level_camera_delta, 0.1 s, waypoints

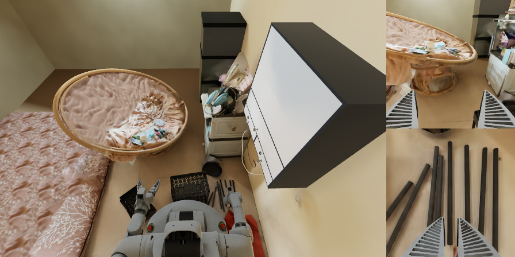R 317 1596 495, -3 96 27, 99 0 11, 24. L -288 1101 461, -1 39 92, 100 0 2, 119. Camera 1652, 1 76 65, 100 -1 0

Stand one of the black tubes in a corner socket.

R499505504501499500499 L500500500500500500499
